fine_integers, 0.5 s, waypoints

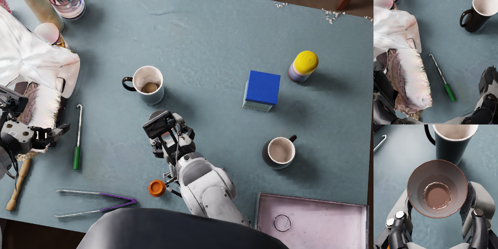R 391 90 121, 64 56 -53, 66 -75 0, 70. L 354 353 221, 78 -21 -59, -26 -97 1, 120. Camera 189 -6 1039, 23 4 -97, 17 -99 0
39091,9007,12076,-23234,-8816,-12904,6978,35385,35322,22105,26725,-3434,13600,12020

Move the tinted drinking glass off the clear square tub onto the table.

38445,10074,7972,-22906,-9306,-12743,2936,35385,35322,22105,26725,-3434,13600,12020
